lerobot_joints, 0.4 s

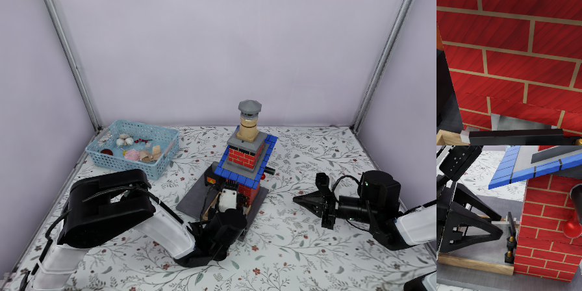R joints 17 82 13 51 -50 -21, 247 -188 129, 36 91 -20, 93 -34 13, 0. L joints -70 129 60 42 -52 -21, 292 -17 60, 93 -26 -26, -27 -96 1, 33. Camera -184 17 678, 77 1 -64, 1 -100 -1
{"right_j1.pos": 16.8, "right_j2.pos": 82.4, "right_j3.pos": 12.8, "right_j4.pos": 51.0, "right_j5.pos": -50.0, "right_j6.pos": -21.3, "right_grip.pos": 0, "left_j1.pos": -70.4, "left_j2.pos": 128.5, "left_j3.pos": 60.3, "left_j4.pos": 42.3, "left_j5.pos": -51.9, "left_j6.pos": -21.4, "left_grip.pos": 35}

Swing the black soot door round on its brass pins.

{"right_j1.pos": 16.8, "right_j2.pos": 82.4, "right_j3.pos": 12.8, "right_j4.pos": 51.0, "right_j5.pos": -50.0, "right_j6.pos": -21.3, "right_grip.pos": 0, "left_j1.pos": -70.1, "left_j2.pos": 128.9, "left_j3.pos": 60.2, "left_j4.pos": 41.8, "left_j5.pos": -52.2, "left_j6.pos": -21.5, "left_grip.pos": 35}
